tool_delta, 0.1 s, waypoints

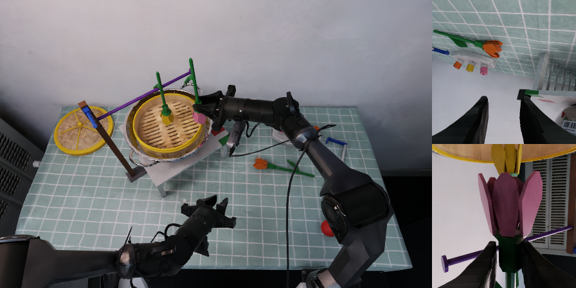R -46 543 433, -93 19 31, -32 -1 -95, 18. L 6 678 209, 42 60 68, -91 27 33, 26. Camera 849, 0 87 50, 100 0 0

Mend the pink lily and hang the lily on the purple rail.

R500500500499500499482 L500502500499501500501
